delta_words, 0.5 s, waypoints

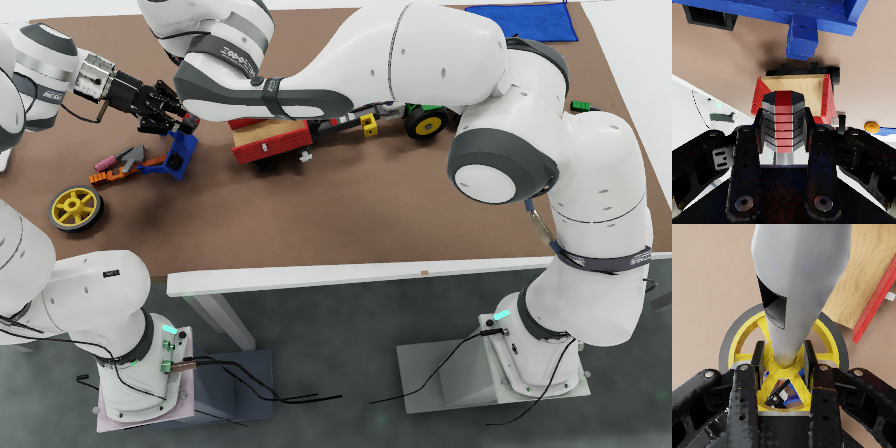R -242 698 648, -7 94 35, 54 33 -77, 35. L -320 798 641, 82 56 -12, 8 11 99, 33. Camera 914, 0 90 44, 100 0 0

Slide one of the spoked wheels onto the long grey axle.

R left 37 down 43 near 2 cw 1 tipleft 1 close 34 L right 1 up 2 away 1 tipaway 0 close 33
